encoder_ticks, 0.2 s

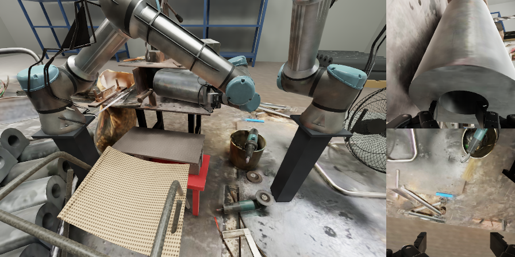R joints 44 -128 110 -95 -70 -40, 372 -603 435, 50 -1 -87, 2 100 0, 88. L joints -11 -35 65 -51 -36 -69, 228 -91 70, 90 37 -21, 22 2 97, 56. Camera -557 5 368, 83 -1 -56, -1 -100 0
2553,597,3302,970,1256,1589,88,1918,1649,2787,1463,1640,1268,56

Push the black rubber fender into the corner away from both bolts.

2553,597,3302,970,1256,1589,88,1923,1625,2824,1442,1641,1279,58
